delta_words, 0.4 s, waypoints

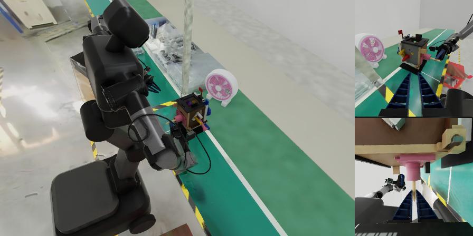R -26 956 864, -27 1 96, 0 100 -1, 8. L -104 881 1063, 84 28 -47, -48 -2 -88, 18. Camera 1081, 1 73 69, 100 -1 0

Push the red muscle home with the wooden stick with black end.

R right 6 up 2 away 4 tipaway 0 close 8 L left 1 tipaway 0 open 1
